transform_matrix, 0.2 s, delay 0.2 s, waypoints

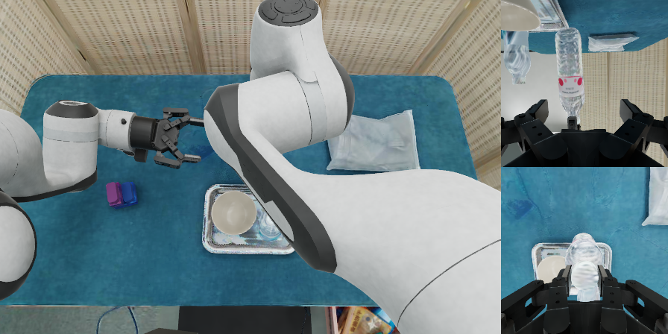R 520 3 271, -3 0 -100, 8 -100 0, 30. L 543 169 192, 4 -99 -17, 100 4 2, 85. Camera 226 14 867, 36 4 -93, 11 -99 0
right matrix: 0.996 0.082 -0.028 0.520 0.082 -0.997 -0.005 0.003 -0.028 0.002 -1.000 0.271; gripper: 0.030
left matrix: 0.012 0.999 0.042 0.543 0.166 0.039 -0.985 0.169 -0.986 0.019 -0.165 0.192; gripper: 0.085

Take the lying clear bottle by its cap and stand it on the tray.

right matrix: 0.997 0.080 0.004 0.456 0.080 -0.997 0.002 -0.030 0.004 -0.001 -1.000 0.248; gripper: 0.000
left matrix: -0.005 1.000 0.018 0.540 0.160 0.019 -0.987 0.207 -0.987 -0.001 -0.160 0.204
